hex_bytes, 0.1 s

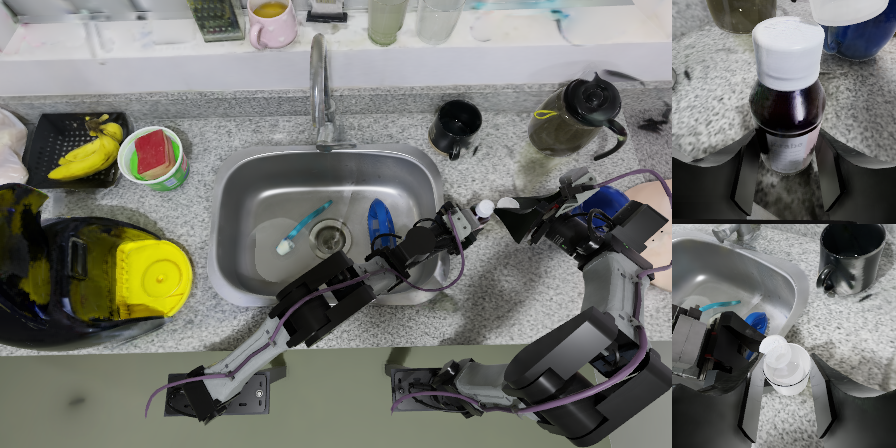R 333 688 268, -58 26 77, 81 18 55, 40. L 301 802 278, 87 -2 49, 49 0 -87, 47. Camera 1001, -1 95 32, 100 1 0

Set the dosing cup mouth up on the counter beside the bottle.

76B8447C57998397DAAEE8148037FF80480080AF92
